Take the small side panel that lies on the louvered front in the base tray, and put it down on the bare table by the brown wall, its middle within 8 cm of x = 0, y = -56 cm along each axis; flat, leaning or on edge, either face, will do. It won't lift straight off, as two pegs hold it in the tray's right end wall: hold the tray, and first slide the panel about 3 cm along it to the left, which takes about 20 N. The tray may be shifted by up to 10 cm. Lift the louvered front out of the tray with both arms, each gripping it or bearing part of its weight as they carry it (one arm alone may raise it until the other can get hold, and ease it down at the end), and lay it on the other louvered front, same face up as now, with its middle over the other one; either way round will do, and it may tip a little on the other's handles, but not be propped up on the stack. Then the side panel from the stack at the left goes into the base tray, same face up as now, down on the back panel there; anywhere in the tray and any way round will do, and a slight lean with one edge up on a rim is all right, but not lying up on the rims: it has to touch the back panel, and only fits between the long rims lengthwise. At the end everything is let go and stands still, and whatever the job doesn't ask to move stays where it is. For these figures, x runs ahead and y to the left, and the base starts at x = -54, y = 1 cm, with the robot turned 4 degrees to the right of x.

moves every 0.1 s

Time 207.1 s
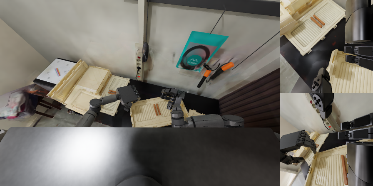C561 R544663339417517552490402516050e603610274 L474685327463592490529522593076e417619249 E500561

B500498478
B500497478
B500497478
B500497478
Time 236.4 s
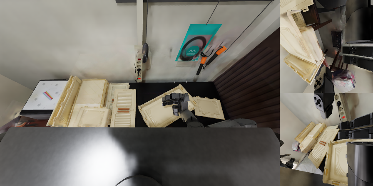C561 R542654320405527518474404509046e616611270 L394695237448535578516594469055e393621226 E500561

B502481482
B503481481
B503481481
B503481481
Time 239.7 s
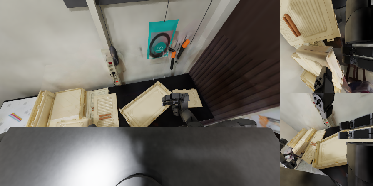C561 R542654320405527518474404509046e616611270 L394701245449536578517593469055e396622231 E500561

L495503516
L493502515
L493501515
L493501515
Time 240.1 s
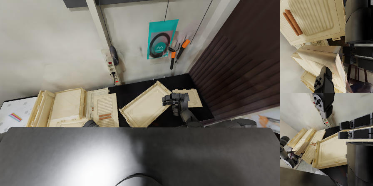C561 R542654320405527518474404509046e616611270 L392702251449536578518593469055e395622235 E500561

L495501511
L496501507
L498500504
hold
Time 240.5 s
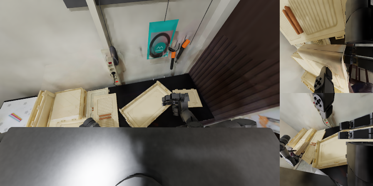C561 R542654320405527518474404509046e616611270 L390702254449536578518593469055e394622237 E500561

hold
hold
L500501500500500500460
L500501500500500500460
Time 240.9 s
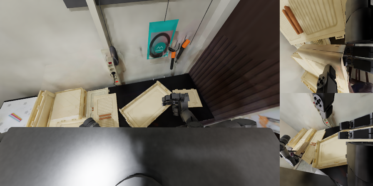C561 R542654320405527518474404509046e616611270 L390702254448536578518593469020e394622237 E500561

L500500500500500500487
L500500500500500500493
hold
hold
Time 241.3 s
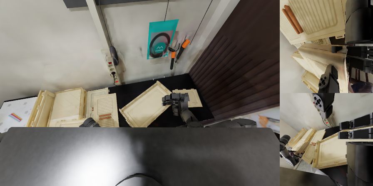C561 R542654320405527518474404509046e616611270 L390702254448535578518594469006e394622237 E500561

hold
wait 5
L500498500501500501500
L500495500503500502500
L500490499506500503500
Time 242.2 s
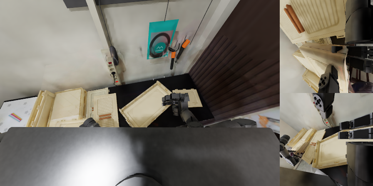C561 R542654320405527518474404509046e616611270 L390700255447532579516595473006e394622236 E500561

L500485499508500503500
L500480501507502503500
L499476502507503503500
L499472504507504503500
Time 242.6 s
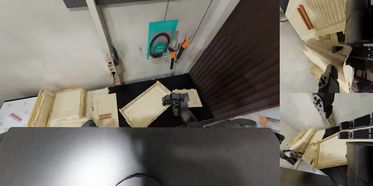C561 R542654320405527518474404509046e616611270 L390690255449521584511598483006e391622233 E500561

L499469505506505502500
L503476512503510500500
L508483518501515499500
L515492527498521497500
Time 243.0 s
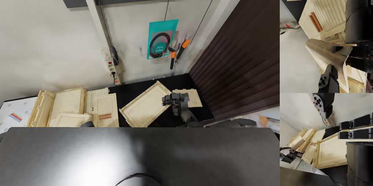C561 R542654320405527518474404509046e616611270 L393681261467519592508598483006e388621234 E500561

L521500535495526495500
L522501538496526495500
L523500539497526495500
L524500537497527494500
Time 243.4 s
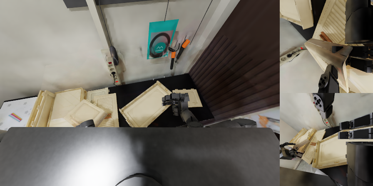C561 R542654320405527518474404509046e616611270 L403682277509527596507596472006e384620243 E500561

L524500537498527494500
L524499537499527494500
L525499537500527494500
L527499536501527494500
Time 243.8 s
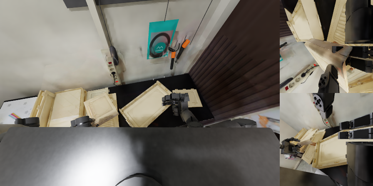C561 R542654320405527518474404509046e616611270 L415682293551526582503595468006e376616254 E500561

L527498536501527494500
L528498536502527494500
L528498535503527495500e481485516
L530497534504527495500e484486514
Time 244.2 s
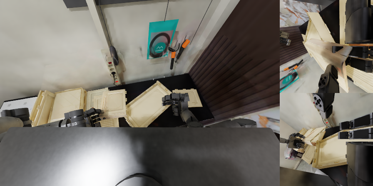C561 R542654320405527518474404509046e616611270 L430682307584519551497595470006e368610263 E500561

L530497533505526495500
L531497533506526496500
L532497532506526497500
L534496531507527498500
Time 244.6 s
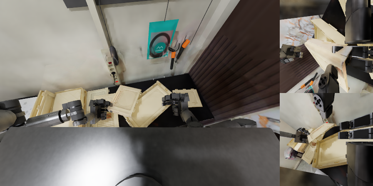C561 R542654320405527518474404509046e616611270 L445681321599511513492598480006e366604271 E500561

L535496531507526498500
L537495530508526499500
L538493529509526500500
L537494526509524502500
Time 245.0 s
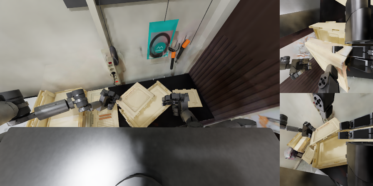C561 R542654320405527518474404509046e616611270 L461679332595512472486599497006e371599280 E500561

L537493525509523503500
L527496518506516502500
L518495513503509500500e516498508
L508498505501505500500
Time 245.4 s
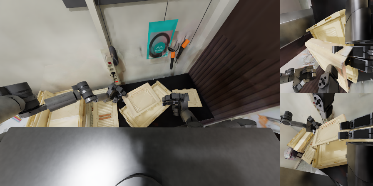C561 R542654320405527518474404509046e616611270 L471677338586518452484598508006e380597286 E500561

L501499503
hold
hold
hold
L500504499501498501500
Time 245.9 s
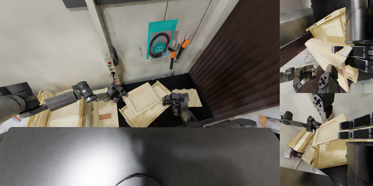C561 R542654320405527518474404509046e616611270 L472677339586518453484598508006e380597286 E500561

L498508498502497502500
L496516494502496503500
L495523492503494504500
L496523492503496506500
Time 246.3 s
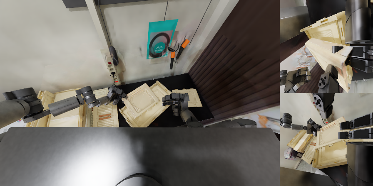C561 R542654320405527518474404509046e616611270 L470685337588525460478597511006e383602282 E500561

L497520493503497506500
L499516496504498506500
L500513498504499508500
L501511499504499508500
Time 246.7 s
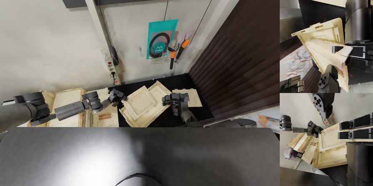C561 R542654320405527518474404509046e616611270 L469691336586537464467593516006e388606279 E500561

L502511499504500507500
L501510499504500508500
L501509499505500510500
L502508499505500510500
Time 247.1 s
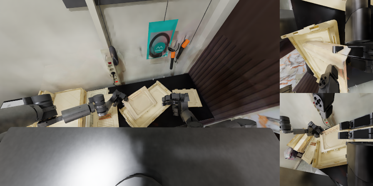C561 R542654320405527518474404509046e616611270 L469695336581550468455587522006e395608278 E500561

L502508498504500509500
L501506499503500506500
L502504499502500504500
L500503499
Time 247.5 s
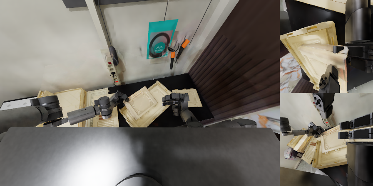C561 R542654320405527518474404509046e616611270 L470697336576558471448582526006e401608276 E500561

hold
hold
hold
L499500500500500500540
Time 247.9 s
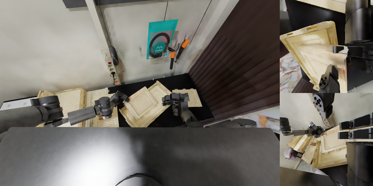C561 R542654320405527518474404509046e616611270 L470697336576558471448581526020e402608276 E500561

L500500500500500500540
L500500500500500500523
L500500500500500500511
hold
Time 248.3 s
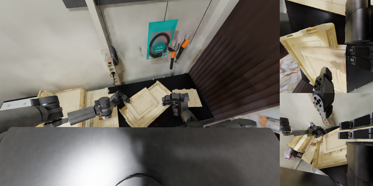C561 R542654320405527518474404509046e616611270 L469698336575559470447581526059e401608276 E500561

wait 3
L499500502
L497501503
L494501507
L492501511
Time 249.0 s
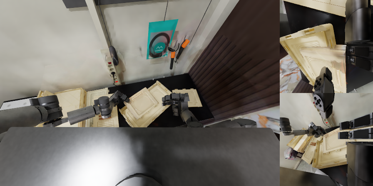C561 R542654320405527518474404509047e616611270 L468698337575559470447581526059e401608277 E500561

L491500512
L491500512
L494488508
L496475505
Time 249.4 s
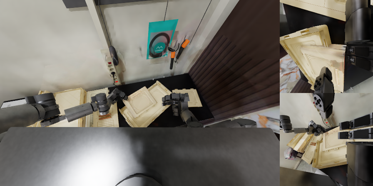C561 R542654320405527518474404509047e616611270 L465694341575559470447581526059e397606279 E500561

L499467500
L502462494
L505462485
L506464478
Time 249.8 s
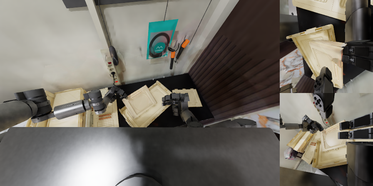C561 R542654320405527518474404509047e616611270 L466679337575559471447581526059e389603282 E500561

L505474483
L504484489
L502493495
hold
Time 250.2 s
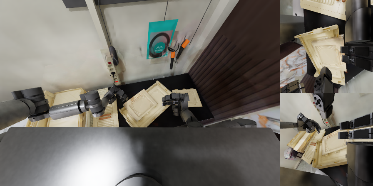C561 R542654320405527518474404509047e616611270 L467673333575559470447581526059e388602283 E500561

hold
hold
hold
hold
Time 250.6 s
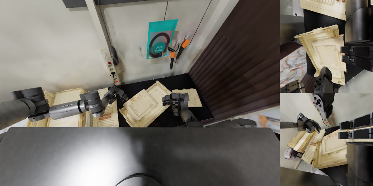C561 R542654320405527518474404509047e616611270 L467673333575559470447581526059e388602283 E500561

hold
hold
hold
hold
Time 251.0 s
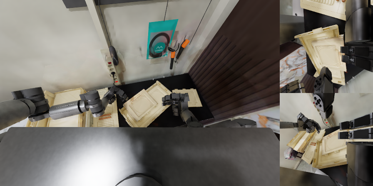C561 R542654320405527518474404509047e616611270 L467673333575559470447581526059e388602283 E500561

hold
hold
hold
hold
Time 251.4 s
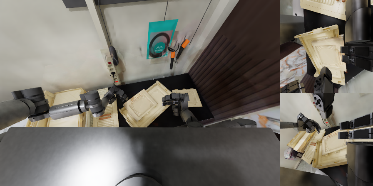C561 R542654320405527518474404509047e616611270 L467673333575559470447581526059e388602283 E500561

done
